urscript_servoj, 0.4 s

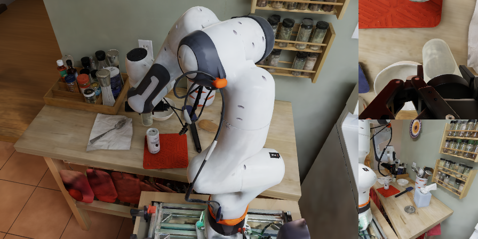R joints 12 4 27 -141 -23 155 52, 416 321 119, 23 2 -97, -9 100 0, 52. Camera -449 115 964, 70 5 -71, 8 -100 0
servoj([0.2023, 0.0667, 0.4630, -2.4631, -0.3940, 2.7087, 0.9049])
rq_move(106)

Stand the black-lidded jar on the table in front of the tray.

servoj([0.2782, 0.1831, 0.4832, -2.2883, -0.4560, 2.6217, 0.9354])
rq_move(222)
